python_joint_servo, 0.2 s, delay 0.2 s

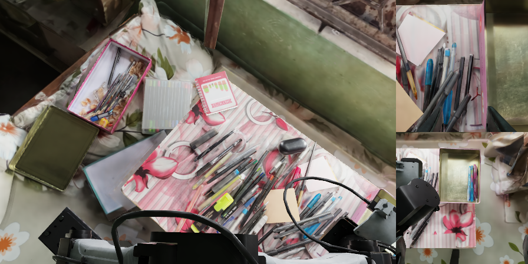R joints -13 78 99 -85 -6 -12, 274 -276 418, 45 0 -89, 0 -100 0, 98. L joints -54 132 100 -37 -24 -47, 363 -150 135, 52 -3 -85, -4 -100 1, 36. Camera 161 77 774, 26 21 -94, 62 -78 0
right.servo_j([-0.232, 1.353, 1.725, -1.483, -0.111, -0.209])
right.gripper.move(0.098)
left.servo_j([-0.940, 2.311, 1.752, -0.637, -0.419, -0.826])
left.gripper.move(0.036)

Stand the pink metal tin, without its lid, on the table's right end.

left.servo_j([-0.948, 2.260, 1.708, -0.616, -0.419, -0.835])
left.gripper.move(0.037)
